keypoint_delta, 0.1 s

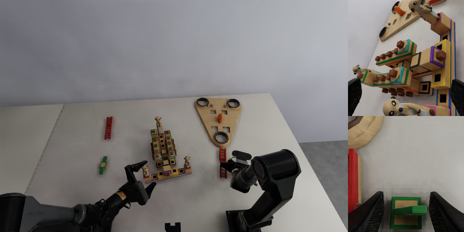R 292 865 368, 23 71 66, 95 -1 -32, 50. L -126 731 269, 59 36 72, 31 73 -61, 99. Camera 887, -2 79 62, 100 3 0

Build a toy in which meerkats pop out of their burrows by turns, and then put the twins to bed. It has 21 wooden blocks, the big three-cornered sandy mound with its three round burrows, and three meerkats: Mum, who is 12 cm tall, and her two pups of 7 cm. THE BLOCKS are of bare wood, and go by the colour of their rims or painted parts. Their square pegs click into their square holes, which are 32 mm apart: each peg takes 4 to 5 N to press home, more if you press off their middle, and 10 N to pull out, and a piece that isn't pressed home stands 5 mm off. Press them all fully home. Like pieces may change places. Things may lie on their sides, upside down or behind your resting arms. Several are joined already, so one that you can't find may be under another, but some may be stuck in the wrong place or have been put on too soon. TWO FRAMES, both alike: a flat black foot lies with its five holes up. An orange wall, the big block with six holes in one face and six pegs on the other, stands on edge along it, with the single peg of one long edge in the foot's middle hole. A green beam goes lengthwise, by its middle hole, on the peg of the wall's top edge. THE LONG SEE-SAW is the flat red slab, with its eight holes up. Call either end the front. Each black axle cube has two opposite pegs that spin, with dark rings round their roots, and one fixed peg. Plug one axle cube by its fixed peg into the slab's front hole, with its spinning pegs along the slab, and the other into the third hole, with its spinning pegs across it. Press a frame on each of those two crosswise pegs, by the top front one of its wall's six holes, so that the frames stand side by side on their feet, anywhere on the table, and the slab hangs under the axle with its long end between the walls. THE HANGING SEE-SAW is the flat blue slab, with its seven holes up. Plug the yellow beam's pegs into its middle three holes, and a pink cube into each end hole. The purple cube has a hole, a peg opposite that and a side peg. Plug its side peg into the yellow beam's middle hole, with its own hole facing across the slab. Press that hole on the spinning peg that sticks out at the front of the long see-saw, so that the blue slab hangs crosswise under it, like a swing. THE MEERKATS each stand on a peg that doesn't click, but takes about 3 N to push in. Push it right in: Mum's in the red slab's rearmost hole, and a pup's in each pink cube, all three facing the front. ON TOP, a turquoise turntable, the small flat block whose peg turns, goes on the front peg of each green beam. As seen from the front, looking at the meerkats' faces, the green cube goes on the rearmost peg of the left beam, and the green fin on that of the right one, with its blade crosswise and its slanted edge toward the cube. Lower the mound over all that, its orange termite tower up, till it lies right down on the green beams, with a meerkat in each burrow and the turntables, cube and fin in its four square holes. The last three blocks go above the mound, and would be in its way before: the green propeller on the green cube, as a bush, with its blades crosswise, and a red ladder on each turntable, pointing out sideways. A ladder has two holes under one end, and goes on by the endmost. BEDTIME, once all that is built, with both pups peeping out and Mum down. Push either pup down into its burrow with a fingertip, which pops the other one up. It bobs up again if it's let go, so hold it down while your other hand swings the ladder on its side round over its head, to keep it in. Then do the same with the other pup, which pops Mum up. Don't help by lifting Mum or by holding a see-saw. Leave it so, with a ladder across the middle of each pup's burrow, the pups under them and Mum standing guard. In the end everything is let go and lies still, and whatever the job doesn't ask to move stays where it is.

R500501499507500498498500501 L500500500
